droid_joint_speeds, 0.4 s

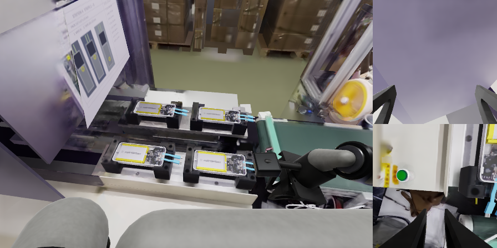R joints -80 93 -105 -146 16 30 -37, 241 -144 260, 1 35 -94, 100 -6 -1, 20. L joints 44 17 125 -132 27 -37 -84, 162 463 503, 91 25 -32, -34 3 -94, 89. Torso joints 668. Base. Camera 62 59 676, 69 -1 -72, 0 -100 1

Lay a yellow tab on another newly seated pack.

[-0.32, 0.99, -0.78, 0.17, -1.20, -1.23, -0.59, 0.77, 0.00, 0.00, 0.00, 0.00, 0.00, 0.00, 0.00, 0.01, 0.000, 0.000, 0.000, 0.000]
